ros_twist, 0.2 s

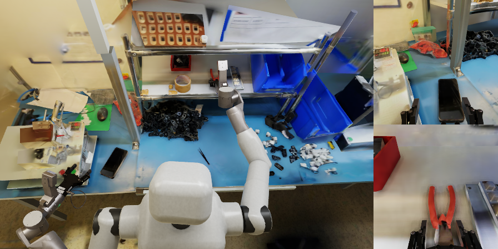R 736 -200 271, 89 3 -46, 4 -100 -1, 49. L 258 450 193, 90 -34 -27, -35 -94 -1, 70. Camera -140 -3 1133, 56 -2 -83, -2 -100 1

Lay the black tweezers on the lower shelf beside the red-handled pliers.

right_twist: {linear: {x: -0.033, y: -0.001, z: 0.050}, angular: {x: -0.01, y: 0.01, z: 0.01}}
right_gripper: {position: 0.050}
left_twist: {linear: {x: 0.000, y: 0.000, z: 0.000}, angular: {x: 0.00, y: 0.00, z: 0.00}}
left_gripper: {position: 0.070}
